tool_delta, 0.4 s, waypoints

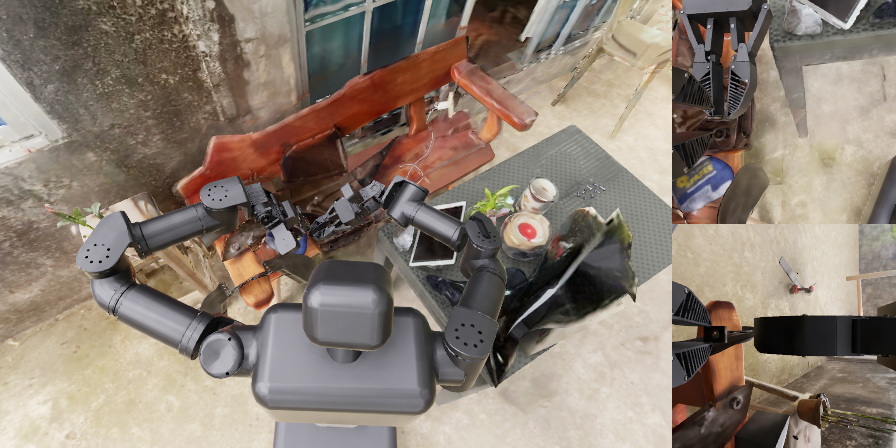R -49 1068 561, -82 42 -38, -42 -1 91, 13. L -85 1015 545, 38 91 18, -82 42 -38, 18. Camera 1223, 1 87 49, 100 -1 0

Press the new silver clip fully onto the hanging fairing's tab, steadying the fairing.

R500500500500500500487 L501501534500500500499
